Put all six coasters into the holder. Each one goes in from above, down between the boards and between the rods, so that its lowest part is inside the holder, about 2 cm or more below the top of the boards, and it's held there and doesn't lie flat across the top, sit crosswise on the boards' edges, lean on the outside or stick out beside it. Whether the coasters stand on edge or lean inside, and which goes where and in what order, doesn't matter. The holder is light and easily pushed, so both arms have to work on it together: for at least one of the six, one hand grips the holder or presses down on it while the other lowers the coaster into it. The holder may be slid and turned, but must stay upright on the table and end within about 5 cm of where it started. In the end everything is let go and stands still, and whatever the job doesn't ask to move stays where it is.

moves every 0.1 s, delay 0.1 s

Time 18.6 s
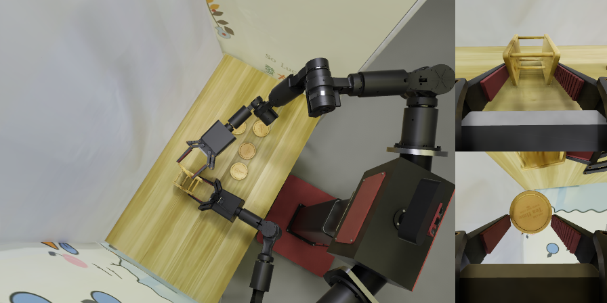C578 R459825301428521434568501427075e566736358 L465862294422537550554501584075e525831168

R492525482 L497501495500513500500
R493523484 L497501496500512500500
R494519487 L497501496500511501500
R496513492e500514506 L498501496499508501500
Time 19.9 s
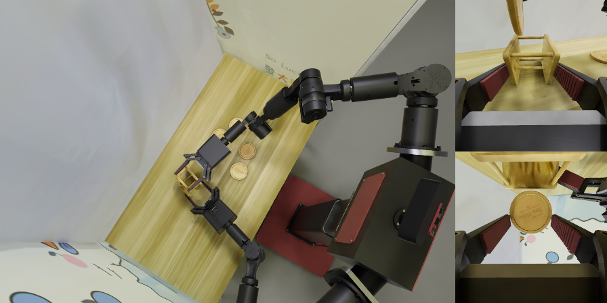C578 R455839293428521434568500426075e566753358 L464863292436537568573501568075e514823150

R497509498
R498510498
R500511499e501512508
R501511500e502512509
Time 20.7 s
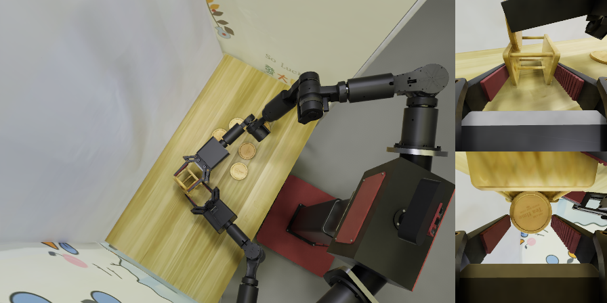C578 R454846292428521434568501426075e567762360 L464863292436537568573501568075e514823150

R500510499501499499500
R500510499502499498500e501505506
R499508499503500498500e501501506
R499506500502501497500
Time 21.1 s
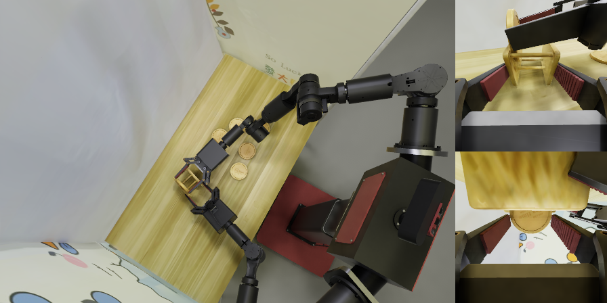C578 R454851291429524434569501427075e567765360 L464863292436538567573501568075e514823150

R499503500
hold
hold
hold
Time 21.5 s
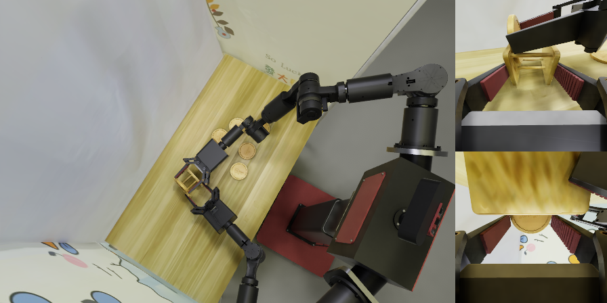C578 R454852291429526434568500427075e567765360 L464863292436538567573501568075e514823150

R500500500500500500514
R500499500500500500512
R500499500500500500510
R500498500
R501497501
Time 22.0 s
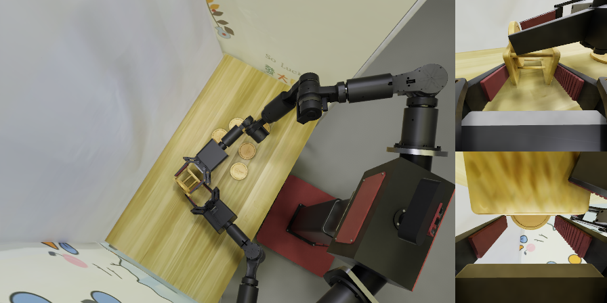C578 R454852291429526434568501427085e567764361 L464863292436538567573501568075e514823150

R502496502e500498509
R504493503e500494512
R505491505
R508488506497503495500
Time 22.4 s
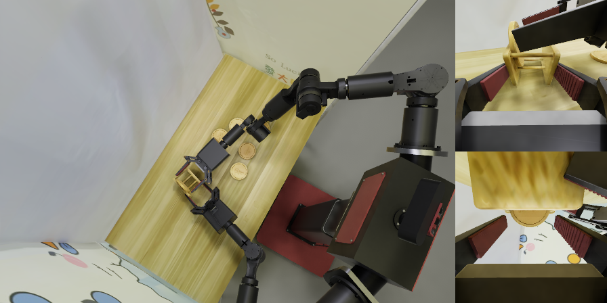C578 R455851292429527434568501427085e567761364 L464863292436538567573501568075e514823150

R511487507495506490500
R517486509489514481500
R522487510484521473500
R528489509479527469500
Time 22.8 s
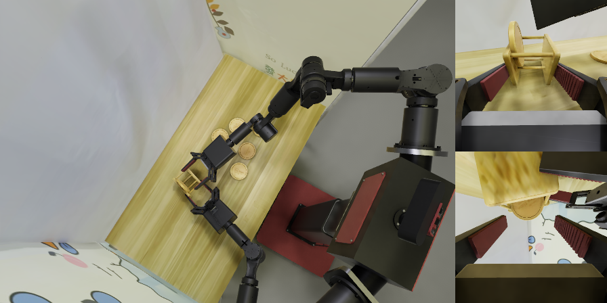C578 R461847296426534442555479419085e567747367 L464863292436538567573501568075e514823150

R530491509477530468500
R534496508476533469500
R535498508477534472500
R538503507476535473500
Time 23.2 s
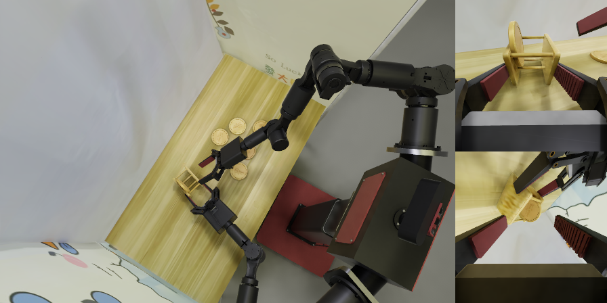C578 R473845301423552462497438421085e570727364 L464863292436538567573501568075e514823150

R539505506476537475500
R539509506476539477500
R538510505476540478500
R537512505476542479500
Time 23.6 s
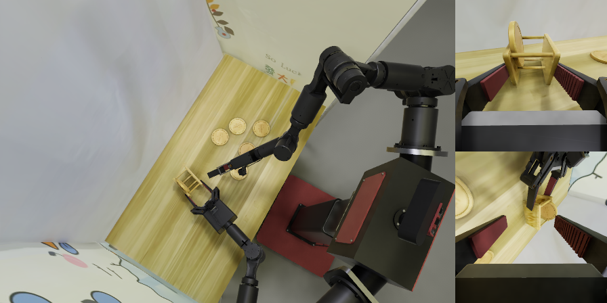C578 R489848304429568481439428467085e573716357 L464863292436538567573501568075e514823150

R536513504477544481500
R534515504478545483500
R532516504478546483500e493519514
R529517504479547484500e492523513
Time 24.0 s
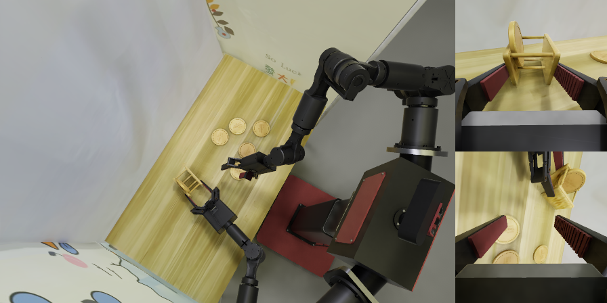C578 R504854305443582497423448537085e573717357 L464863292436538567573501568075e514823150

R525517504481549486500
R520516502482549487500
R516514500483549487500
R511512500485548488500
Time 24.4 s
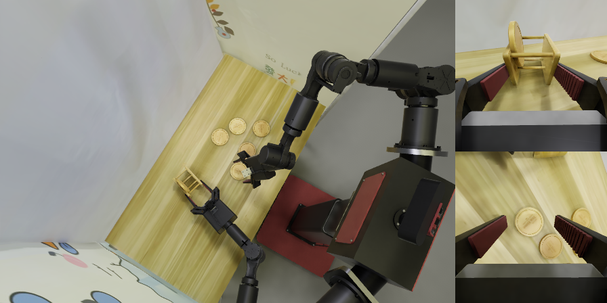C578 R512860307459591506458476587085e570725360 L464863292436538567573501568075e514823150

R507510500487546489500e494527506
R504508500491536491500e496523505
R503506499493527493500
R502503500496516496500
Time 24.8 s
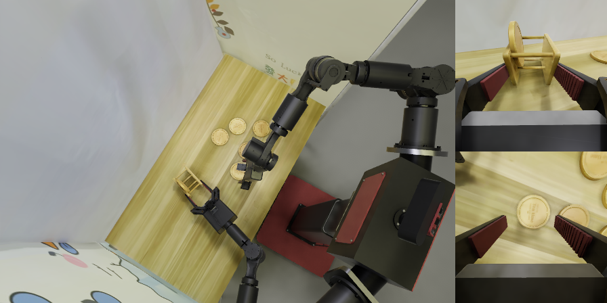C578 R515864307479598507523497597085e568735362 L464863292436538567573501568075e514823150

R501502499498506498500
hold
hold
hold
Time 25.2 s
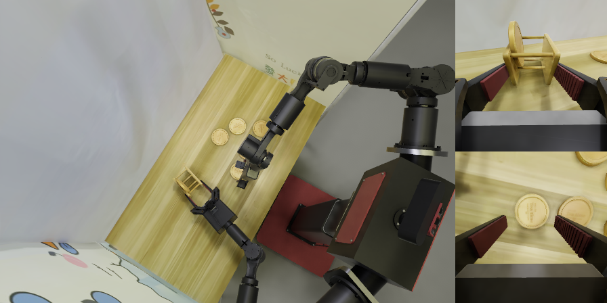C578 R515865308483598507533499595085e568737363 L464863292436538567573501568075e514823150

hold
R499505501
R498510502
R498512502
R499512501
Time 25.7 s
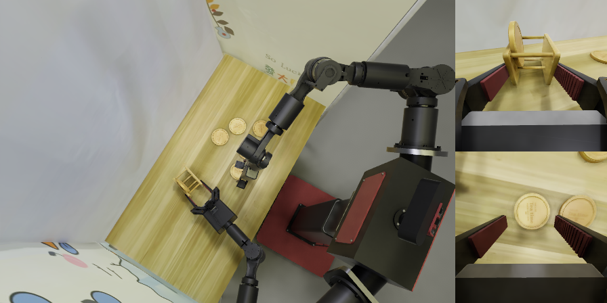C578 R515867308483598506533500594085e568739363 L464863292436538567573501568075e514823150

R500511501
R500511500
R500508500
R500506500
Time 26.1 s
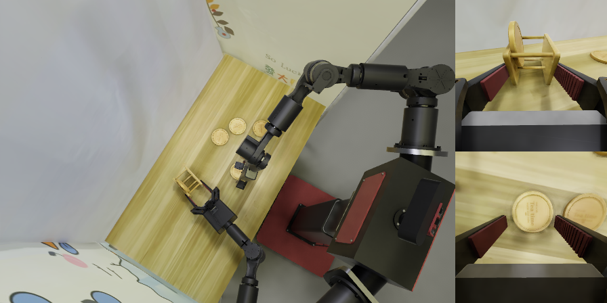C578 R515871308483598506534500594085e567741362 L464863292436538567573501568075e514823150

R500503500
hold
hold
hold
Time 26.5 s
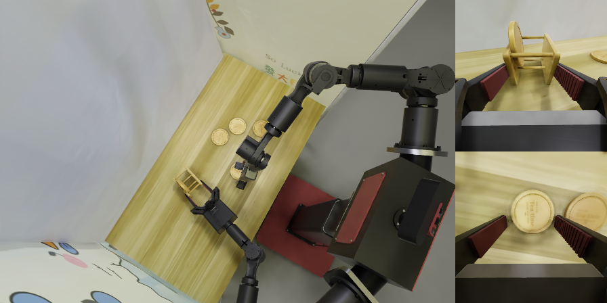C578 R515872308483598506533500594085e567742362 L464863292436538567573501568075e514823150

R500500500500500500495
R500500500500500500495
R500500500500500500495
R500500500500500500490
R500500500500500500490
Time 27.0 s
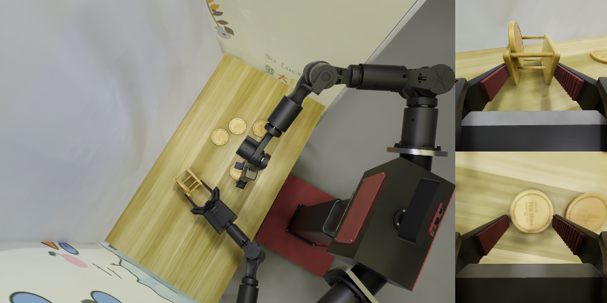C578 R515872308483598506533500594079e567742362 L464863292436538567573501568075e514823150

R500500500500500500490
R500500500500500500490
R500500500500500500495
R500500500500500500495
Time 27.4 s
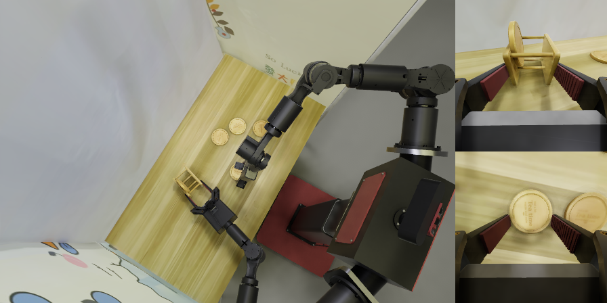C578 R515872308483598506533500594075e567742362 L464863292436538567573501568075e514823150

R500500500500500500495
R500500500500500500505
R500498500
R500496500
R499492500501498502500
R498488500502496503500
R494483500507485509500
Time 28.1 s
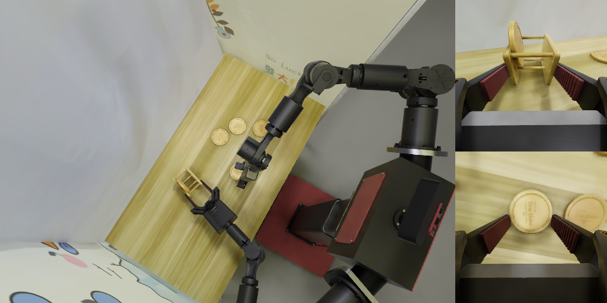C578 R515871307482598506531500595075e567740361 L464863292436538567573501568075e514823150

R490479500511476515500
R485474499519465519500
R481472497524458521500
R476471495528456520500
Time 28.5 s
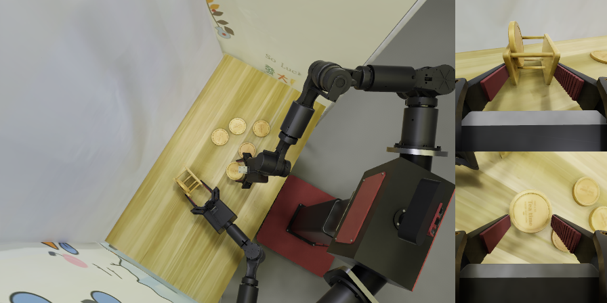C578 R510861308457589514496482598075e569730354 L464863292436538567573501568075e514823150

R472471496531457519500e507489469
R468472494532460518500e504499474
R467475493533461517500
R465478492535463516500
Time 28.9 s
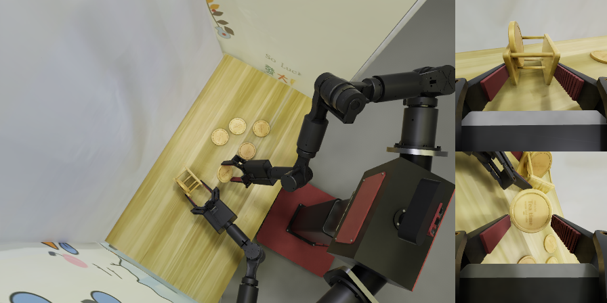C578 R497850306426566513454437562075e572725342 L464863292436538567573501568075e514823150

R463478492536464516500e500509487
R463480491536465516500e496514498
R463484493535467516500
R462486495536469517500
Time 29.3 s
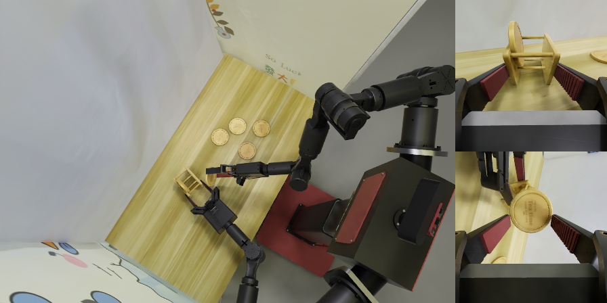C578 R484841303411545501455411502075e572727336 L464863292436538567573501568075e514823150

R464487490537468517500e494516503
R467491489537469518500e490520514
R468493493535470519500
R474498493535470520500
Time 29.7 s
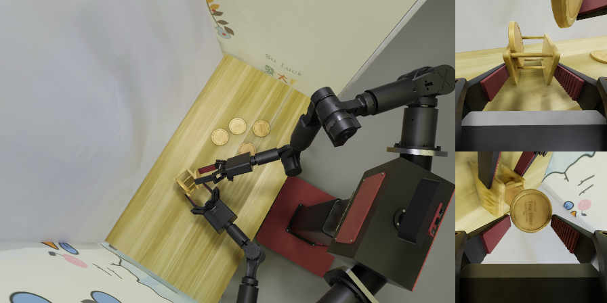C578 R468836298407526474497425434075e570735336 L464863292436538567573501568075e514823150

R477499493535470521500e490525522
R484503491533471522500e490528530
R486502497529472522500
R492504498523477518500
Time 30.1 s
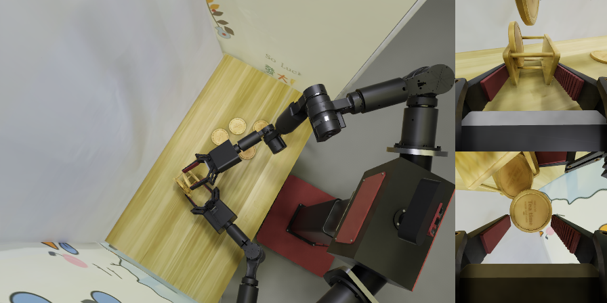C578 R460836294418518446548471417075e567745342 L464863292436538567573501568075e514823150

R494504498518482515500
R497504498510490509500e498513521
R498502499504495504500e499506521
R498503501
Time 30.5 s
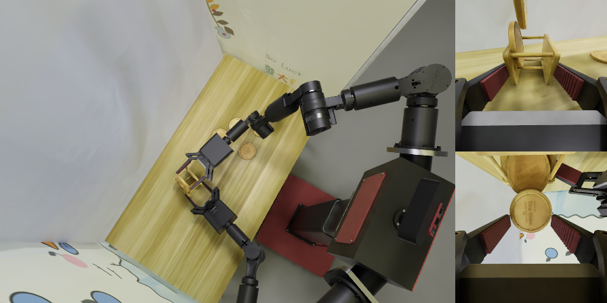C578 R457837293428517433568500427075e565753349 L464863292436538567573501568075e514823150

R499508501
R500507500
R500502500e500501506
Re500498506
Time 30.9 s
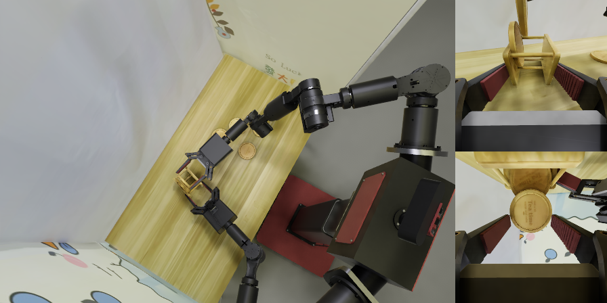C578 R457839294428517432569500427075e565755352 L464863292436538567573501568075e514823150

hold
hold
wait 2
R498504501
R496507501
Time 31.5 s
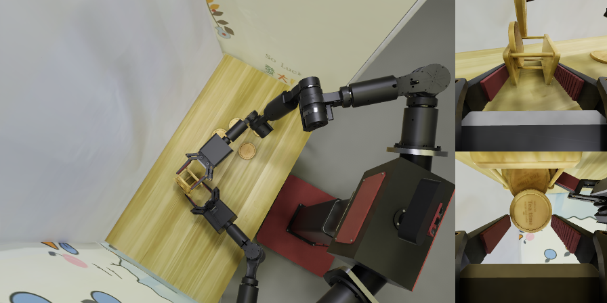C578 R457839293429517432569500428075e565755353 L464863292436538567573501568075e514823150

R497510501
R498511500
R500513500e502513512
R500513500e502513513
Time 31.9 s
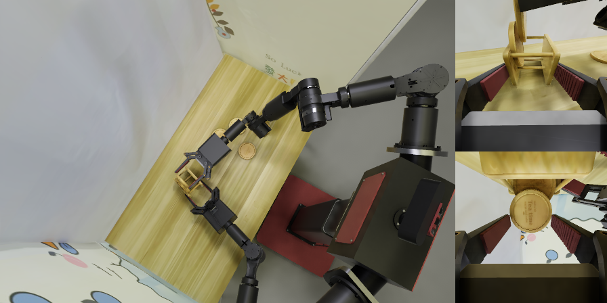C578 R456843294428517432569501427075e566760354 L464863292436538567573501568075e514823150

R500513501
R500512501500500500490
R500512500501500499490
R500512500502500499490
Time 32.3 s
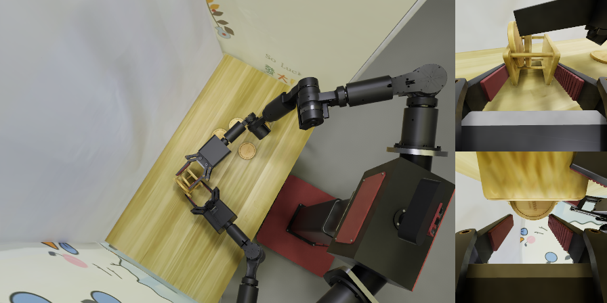C578 R456847294428517433569500427066e567765357 L464863292436538567573501568075e514823150

R500510500503500498490e501502507
R500510500503500497490e500499508
R499506502502501498495
R501505502501500499495
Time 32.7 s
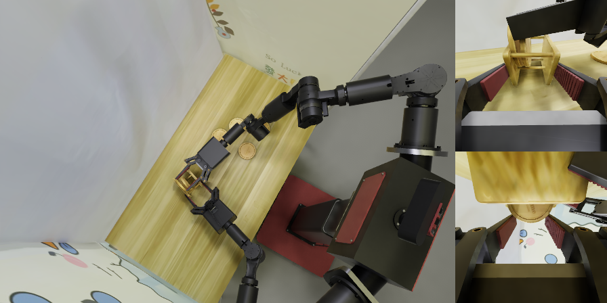C578 R455848292429519432569500428055e567766358 L464863292436538567573500569075e514823150

R501505502501500499495
R501505502501500499505
R501505502
R501505502
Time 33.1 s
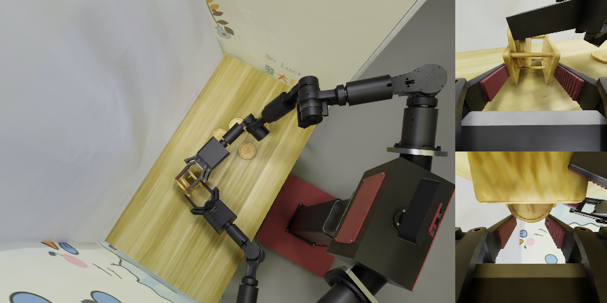C578 R455848292429519432569500428055e567766358 L464863292436538567573501569075e514823150

R501505502
R501505502
R501501502501501500514
R501497501501500500506
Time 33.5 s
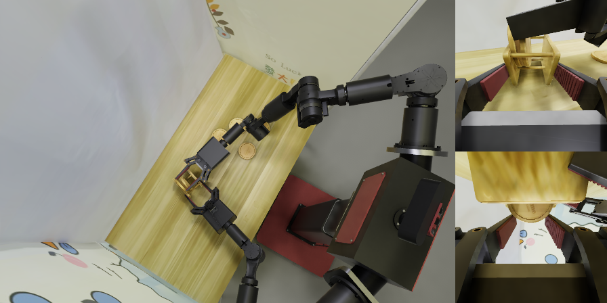C578 R455848292429519432569500428056e567765358 L464863292436538567573501569075e514823150

R501495501
R500491501
R500494501
R500498500e500497506
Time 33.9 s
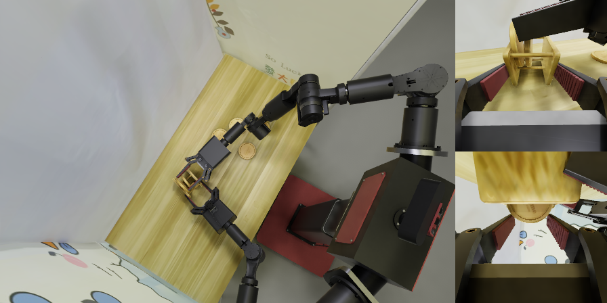C578 R456848293429521433569500428061e566763359 L464863292436538567573501569075e514823150

R500500500e500499506
hold
hold
hold
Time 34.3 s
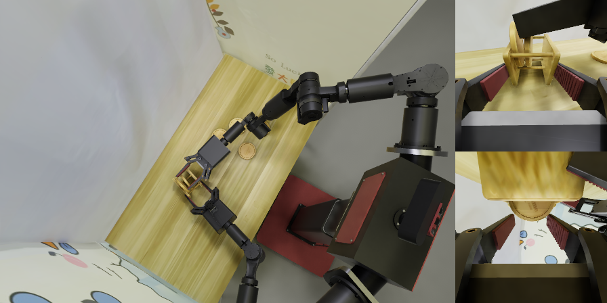C578 R455848294429521433569501428061e566762360 L464863292436538567573501569075e514823150

hold
R501498501500500500526
R502496502500501500526
R505492505501500500519
R508489507501500500505
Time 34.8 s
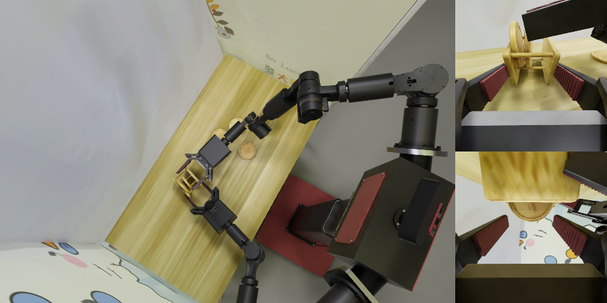C578 R457847294429522433569501428083e566759361 L464863292436538567573501569075e514823150

R515486514513497502500
R522487519524493503500e501435507
R531486528537486505500e507419498
R540490534546480507500
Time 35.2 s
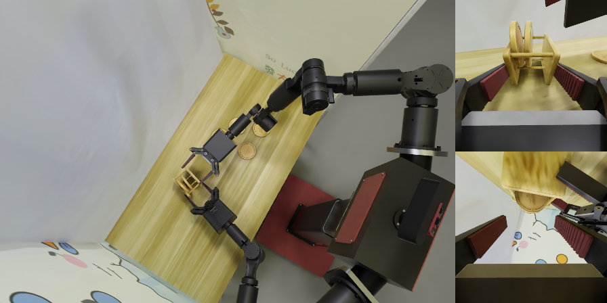C578 R462843299432532434572516432085e566745363 L464863292436538567573501569075e514823150

R547493539546474508500
R552498541545469508500
R557504544542464509500
R559508545538461508500e518466483
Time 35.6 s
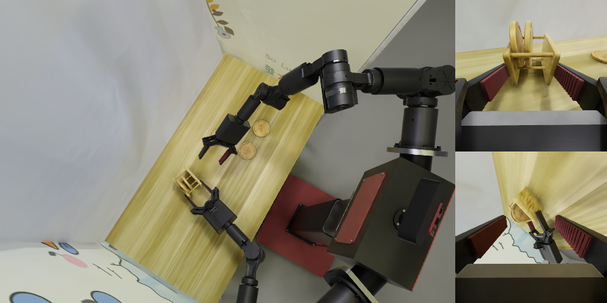C578 R485842316451569447583556496085e574713353 L464863292436538567573501569075e514823150

R559512546534458508500e514475492
R559514545532457507500
R558517544528455507500
R556518542525452507500e506489506
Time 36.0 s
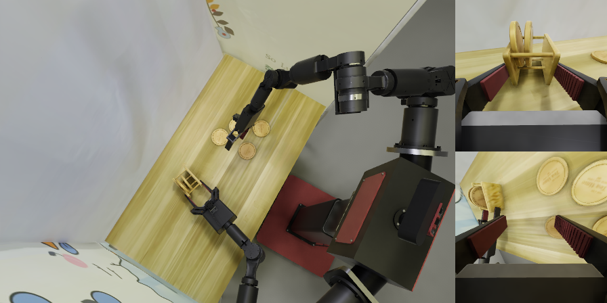C578 R506847333467586461560551562085e579704348 L464863292436538567573501569075e514823150

R551520539521452506500e503493515
R548521535518451506500
R539520529515450507500
R533519524513449506500
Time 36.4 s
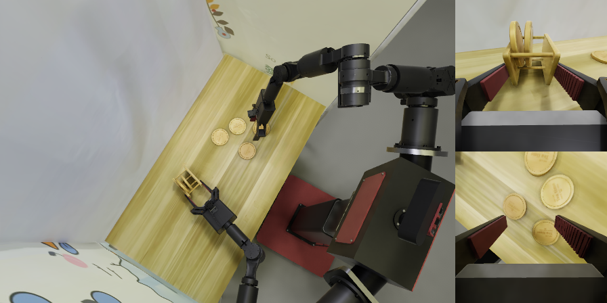C578 R530856350483595475481522596085e580701352 L464863292436538567573501569075e514823150

R522515515510449507500
R515513510508448507500
R508510506505458506500
R504508503503467505500
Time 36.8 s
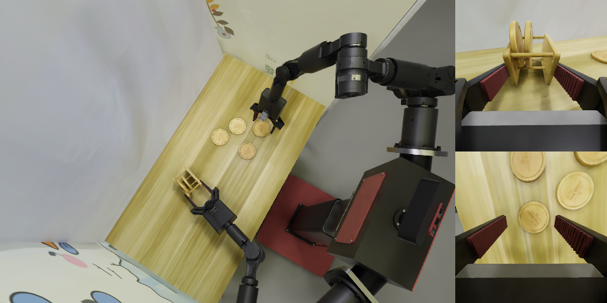C578 R539862356491597480418504557085e580702359 L464863292436538567573501569075e514823150

R502505501502480503500
R501503500501492501500
R500501500500497501500
hold
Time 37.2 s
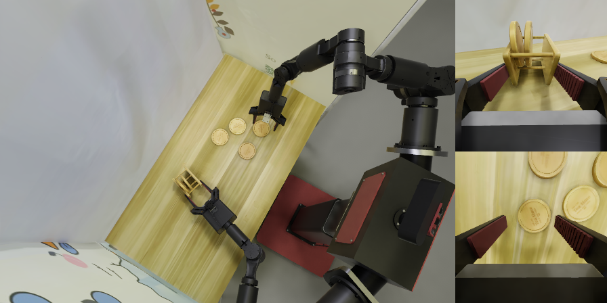C578 R540864357492598480406499534085e579703362 L464863292436538567573501569075e514823150

hold
hold
hold
R499505501
R497511502
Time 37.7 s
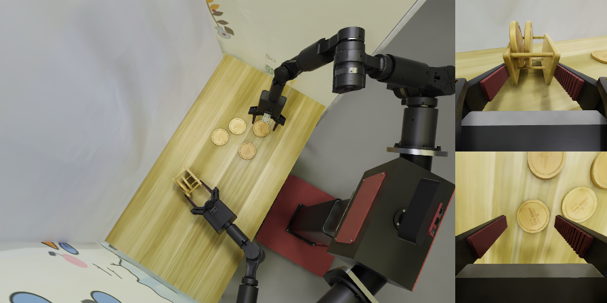C578 R540864357492598480406499534085e579703363 L464863292436538567573501569075e514823150

R498513503
R498513502
R499512501
R500511501
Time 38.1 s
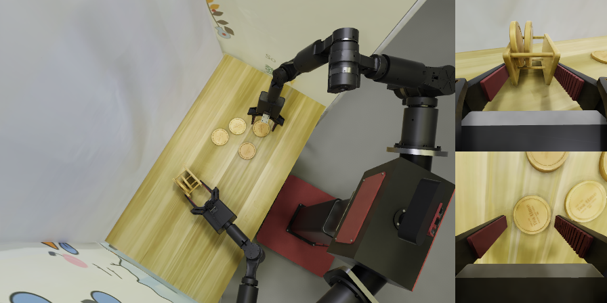C578 R539869358492598480406499534085e577707365 L464863292436538567573501569075e514823150

R500508500
R500506500
R500503500
hold
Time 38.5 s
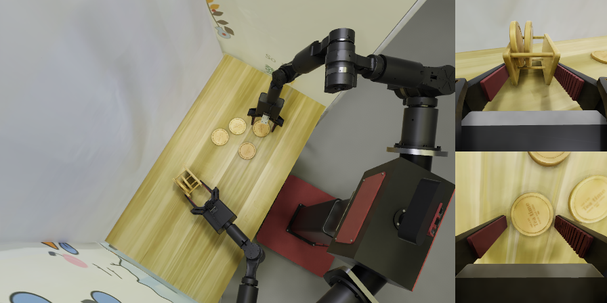C578 R539872358492598480406499533085e576710366 L464863292436538567573501569075e514823150

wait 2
R500500500500500500495
R500500500500500500495
R500500500500500500490
R500500500500500500490
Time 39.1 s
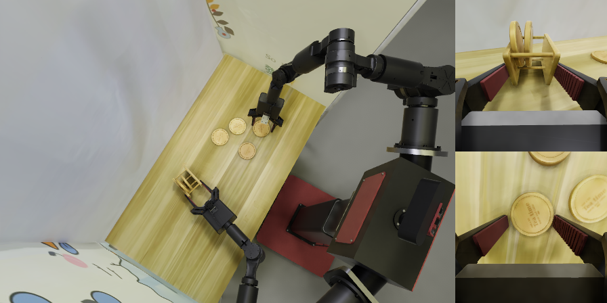C578 R539872358492598480406499533080e576710366 L464863292436538567573501569075e514823150

R500500500500500500490
R500500500500500500490
R500500500500500500495
R500500499500500500495
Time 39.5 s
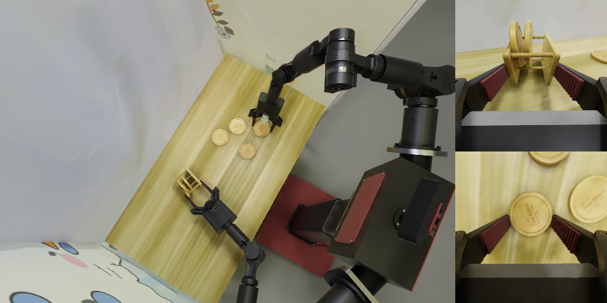C578 R539872358492598480406499534075e576710366 L464863292436538567573501569075e514823150

R500500500500500500495
R500500500500500500505
R500498500
R500496500
R498491498500503499500
R497487497500506499500
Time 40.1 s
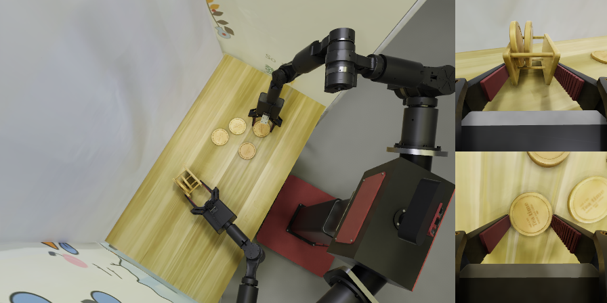C578 R539871358492598480406500535075e576709365 L464863292436538567573501569075e514823150

R491481493498518497500
R486477490497530494500
R476473483495537493500
R468471477493541493500
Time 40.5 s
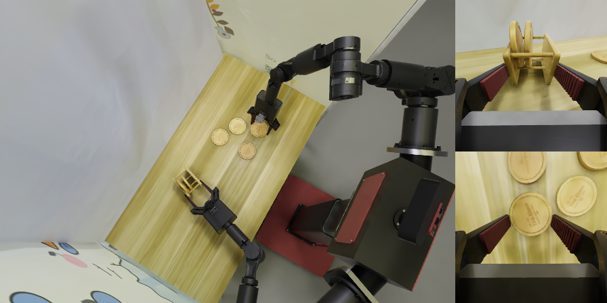C578 R535864354492597478424508565075e577706357 L464863292436538567573501569075e514823150

R460471471491543492500
R456472467489543492500
R451474462487543492500e497507489
R448476460484544491500e495509497
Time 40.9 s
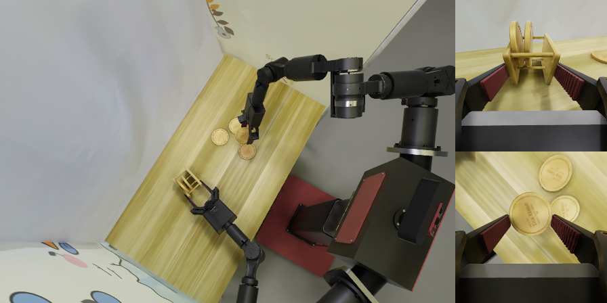C578 R517851342487595471484527595075e577706345 L464863292436538567573501569075e514823150

R445478458481543491500
R445481457479543490500
R445484457476542489500
R445485457474542489500
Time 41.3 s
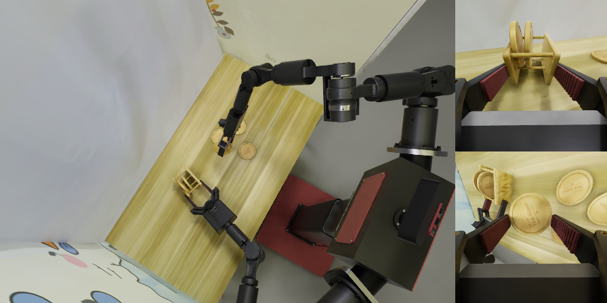C578 R494842325476586456550550571075e574712345 L464863292436538567573501569075e514823150

R449489460470542488500e490520521
R451490461467541488500e490521526
R457493467463539487500
R463496471460537488500
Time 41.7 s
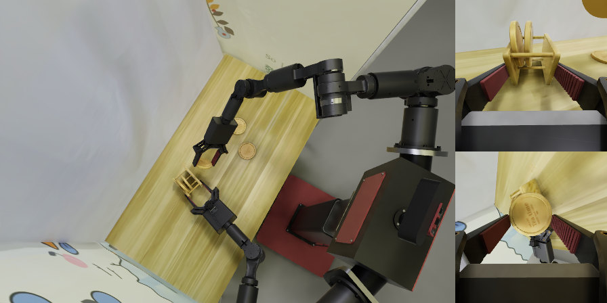C578 R474838308458568440584554503075e570721352 L464863292436538567573501569075e514823150

R473499479456534487500
R480501484454532488500
R486503491461524491500
R491504494467517493500
